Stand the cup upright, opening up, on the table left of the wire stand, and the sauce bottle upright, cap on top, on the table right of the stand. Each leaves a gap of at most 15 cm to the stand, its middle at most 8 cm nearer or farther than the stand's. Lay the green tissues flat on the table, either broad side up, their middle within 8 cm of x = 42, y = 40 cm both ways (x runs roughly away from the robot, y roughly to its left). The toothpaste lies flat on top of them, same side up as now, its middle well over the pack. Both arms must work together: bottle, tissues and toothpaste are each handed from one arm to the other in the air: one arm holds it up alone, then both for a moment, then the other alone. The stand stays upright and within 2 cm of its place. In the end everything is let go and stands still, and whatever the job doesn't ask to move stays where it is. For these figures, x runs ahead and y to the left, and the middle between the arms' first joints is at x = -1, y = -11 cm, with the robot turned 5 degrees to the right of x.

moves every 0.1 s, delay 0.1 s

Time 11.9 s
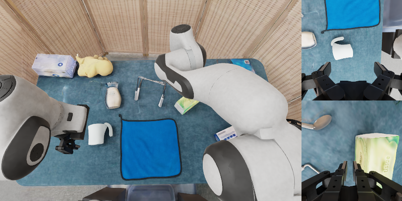C568 R539689345516597482558476422021e551577248 L436644275500600496498496400085e431556159

R515467459511502511540
R513480460509501510540
R507488466507501508540
R501492472506501507539
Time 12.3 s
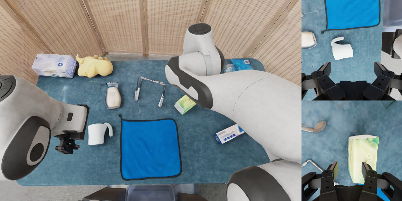C568 R545682339508599493559490420054e555566238 L436644275500600496498496400085e431556159

R497493477506501506531
R497492480506500506523
R498491482505500506514
R498491485503501505506
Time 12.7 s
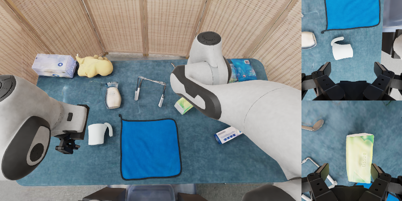C568 R545681335503600499559497420085e556562232 L436644275500600496498496400085e431556159

R498492488501501504500
R496493490501501503500
R495494492
R494494493
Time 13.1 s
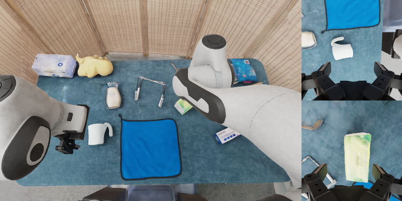C568 R546681334502600500559499419085e557561230 L436644275500600496498496400085e431556159

R495494493
R496494494
R498495496
R499498497
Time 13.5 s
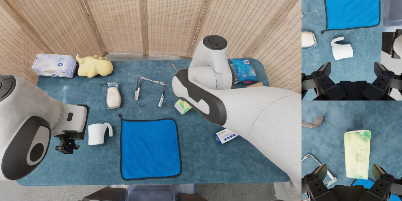C568 R545680332500600500559500419085e557560229 L436644275500600496498496400085e431556159

hold
hold
R500502501
R500501502
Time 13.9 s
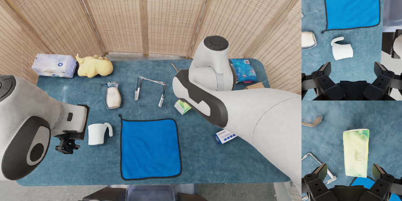C568 R545679331500600500559500419085e557559228 L436644275500600496498496400085e431556159

R500501502
R500501502
R500501502
R500501502
R500501502
R500501502
R500501502
R500501502
R500501502
R500501502
R500501502
R500501502
R502506501
R503510500
R506521498
R509530495500499500500
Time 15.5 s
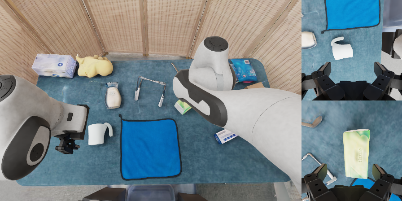C568 R545681332500600500559500419085e557560229 L436644275500600496498496400085e431556159

R510537494
R509541492
R507540493
R504537495
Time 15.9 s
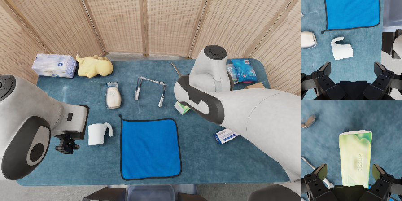C568 R547693331498600500559501419085e558564234 L436644275500600496498496400085e431556159

R503530496
R503523497
R504515497
R504509498
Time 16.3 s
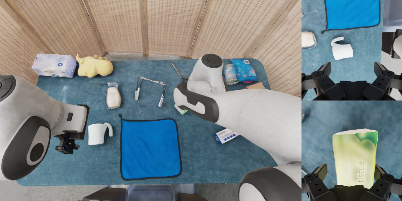C568 R547701331498600500559501419085e559567238 L436644275500600496498496400085e431556159

R504504498
R504501498
R504500498501499498460
R504500498501499498460
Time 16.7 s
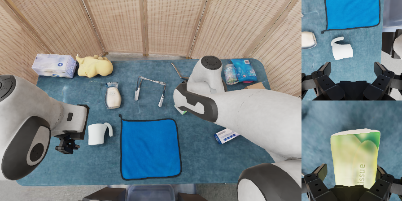C568 R547703331498600500559501419082e559567239 L436644275500600496498496400085e431556159

R503500497501499498460
R501500497500500499460
R500500497500500499460
R500500497500500499460
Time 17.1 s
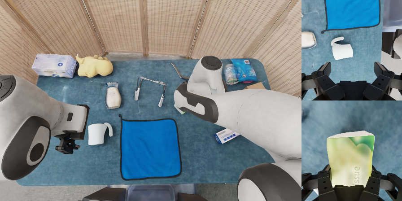C568 R548703331499600501560501420056e559567239 L436644275500600496498496400085e431556159

R500500497500500499460
R500500497500501500460
R500500497
R500499497
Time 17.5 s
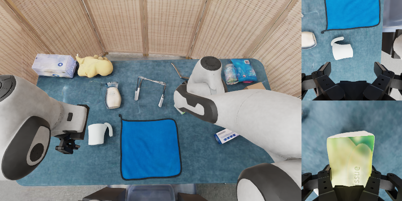C568 R548703331499600501560501420056e558567239 L436644275500600496498496400085e431556159

R500499497
R500499497
R499493497 L504499502500499497500
R498486497 L508498505500499495500
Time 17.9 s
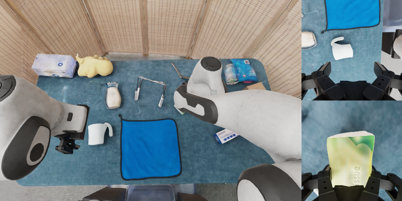C568 R548703330499600501560501420056e558567238 L436644275501600496498496400085e431556159

R489475494498502504490 L517495511501498489500
R481464490497504507490 L524493516501497484500
R480465491497504507490 L522494516501498485500
R474463487496505510490 L521495517501499485500
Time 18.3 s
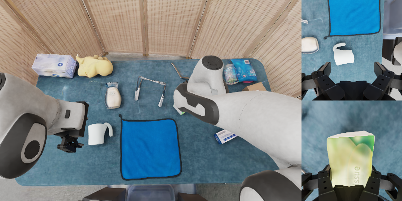C568 R545698329496600500557502418056e558565235 L441642277512599498501498400085e430556160

R469464483495506512490 L522496518501499485500
R466465480494507514490 L524496519501499485500
R464464480494507515490 L525495520501498484500
R464464479495507516490 L525495520501498484500
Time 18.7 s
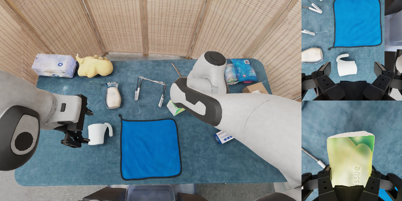C568 R536690323485599495549503413056e557561229 L447640281526596499503499400085e427554163

R464464480495507516490 L524495520501498484500
R464463479495507516490 L523495520502498485500
R464462479495507516490 L523495520502498485500
R464462480495506516490 L522495519502498485500
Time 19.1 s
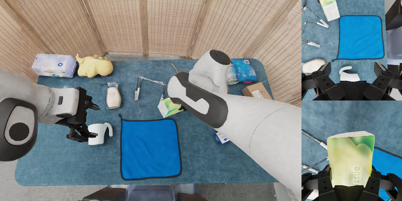C568 R525682317471595492539504408056e557557223 L454638285541591502506499400085e425553167

R463462480496506516490 L522495518501498486500
R462462480496506516490 L521495518501498486500
R463462480496506516490 L521495519501498486500
R463462480496506516490 L520497519502499487500
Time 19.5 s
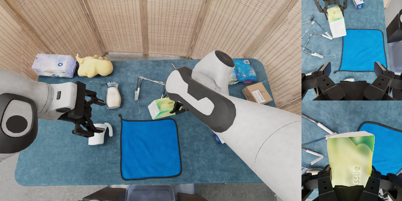C568 R514674311457590490529504404056e555554217 L460636288554584504508499400085e423552170

R463461480496507516490 L520498518502499488500
R463461480496507516490 L519499517502499489500
R465463481496507515490 L518500516501498490500
R468465483497506514490 L515501514501499492500
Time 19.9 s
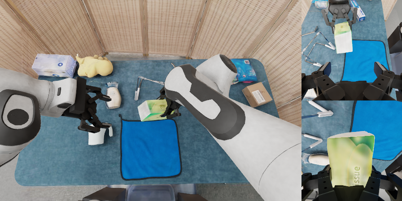C568 R504666305444582490521502402056e554552211 L466635292563577506510499400085e422552173

R472469486497505512490 L512501513501499493500
R476472489498504510490 L510501512501499495500
R479475492498503509490 L509501511502499496500
R482478494499502508490 L507502509502499497500
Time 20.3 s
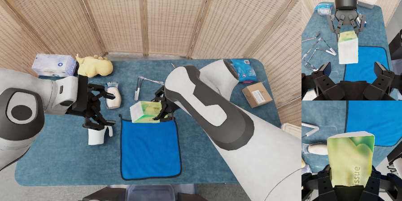C568 R498660301437577491515501401056e553551206 L469635294568573506511499401085e422551176

R484480496499501507490 L507502508501500497500
R485481496499501506490 L506504507
R484481497500501506490 L506504507
R483481497500501506490 L506505508501499498500
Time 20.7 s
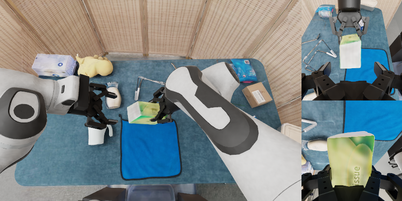C568 R496659300434575492512500401056e553550204 L470635294569572506511499401085e421551177

R483480496500501506490 L507504508
R484481496500501506490 L506504507
R487482498500500505490 L505504506
R489484499500499504490 L503504506
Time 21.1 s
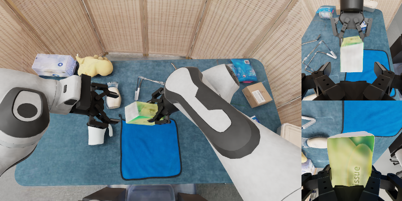C568 R494657298432573492510499401057e553550202 L471636295570571507511499401085e422551178

R490485500500499504490 L502503505
R490486501500499504490 L502503505
R490486501501499504490 L502503505
R492487502501499503490 L502503504
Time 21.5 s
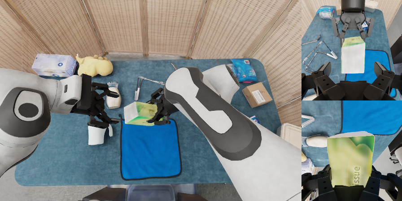C568 R493656298431572492510499401057e552550201 L472636296570571508512499401085e422550179

R494490503 L501502503
R497494503
R500498503
R501501502
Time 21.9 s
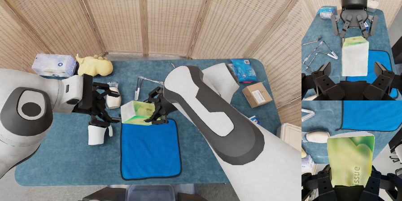C568 R491653298430571492511500401057e552550200 L472637296570571508512500401085e421550179

R502502502
R501502502
R500502501
R499502501
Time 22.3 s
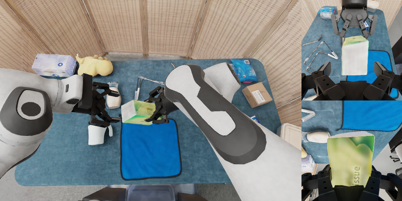C568 R492653298430571492511500401057e552550201 L472637296570571508512500401085e421550179

R499502501
R499502501
R500502501
hold
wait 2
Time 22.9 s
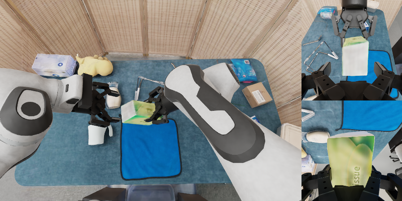C568 R492654298430571492511500401057e552550201 L472636296570571508512500401085e421550179

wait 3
L503505499500500499500
L505510500499499498500
L512519500
L516528501499499498500
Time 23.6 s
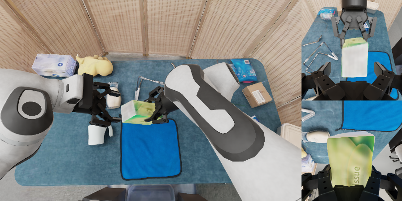C568 R492654298430571492511500401057e552550201 L474638297572569508512499401085e422550182

L520533501
L522534501
L519529501
L516524501
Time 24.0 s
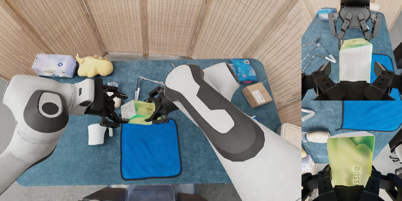C568 R492654298430571492511500401057e552550201 L480645297573568507512497401085e423549186

L511517501
L507512501
L503508500
L501505500
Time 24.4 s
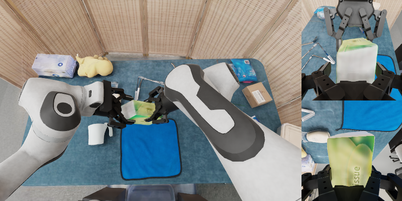C568 R492654298430571492511500401057e552550201 L483649298572569507512497401085e424549190

L500504500501499501460
L500504500501499501460
L500504500501499501460
L499504499501499501460
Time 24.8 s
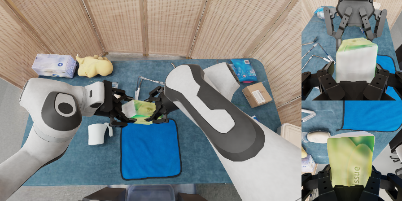C568 R493654300430571493510500401057e552550201 L484649298573568507513497401060e425549190

R496499496 L498504500501499501460
R495498496 L497504500501500502460
R495497496 L497504500501500502460
R495497496 L497504500501500502460
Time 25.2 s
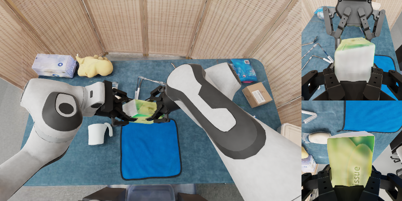C568 R493654300430571493510501401057e553550202 L484649298573568507513497401057e425549190

R495497496 L497504500
R495497496 L497504500
R495497496 L497504500
R495497496 L497503500
R495497496 L497503500
R495497496 L497503500
R495497496 L498503500
R495497496 L498503500
R495497496499499500529 L497503500
R495497496499499500529 L498503500
R495497496499499500529 L498503500
